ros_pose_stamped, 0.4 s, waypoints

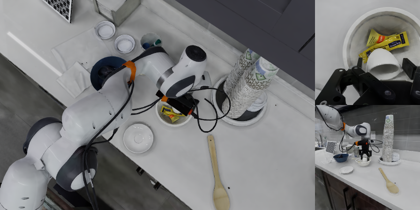R 684 -106 47, -20 -3 -98, -2 100 -3, 77. Camera 344 -266 1192, 24 19 -95, 61 -79 0
pose: {position: {x: 0.6836, y: -0.1063, z: 0.0471}, orientation: {x: 0.008, y: -0.995, z: 0.015, w: 0.102}}
gripper: {position: 0.0771}

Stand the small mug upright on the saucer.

pose: {position: {x: 0.6899, y: -0.1035, z: 0.0443}, orientation: {x: 0.005, y: -0.996, z: 0.001, w: 0.086}}
gripper: {position: 0.0365}
